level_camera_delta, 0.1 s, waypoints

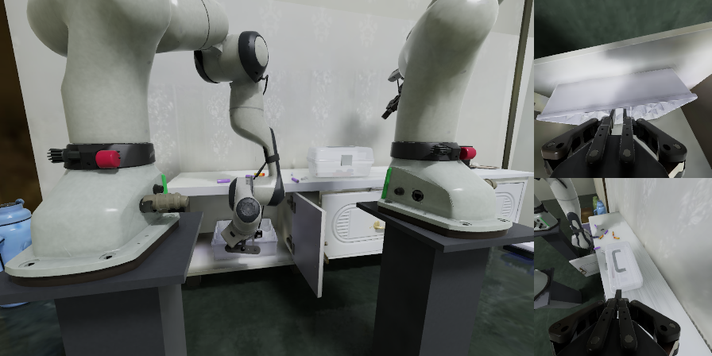R 504 -90 945, -61 79 8, 12 0 99, 0. L -94 419 849, -13 62 77, -99 -12 -7, 19. Camera 498, 0 19 98, 100 0 0

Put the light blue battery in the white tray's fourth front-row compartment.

R499500499500500499499 L520420440500490493501
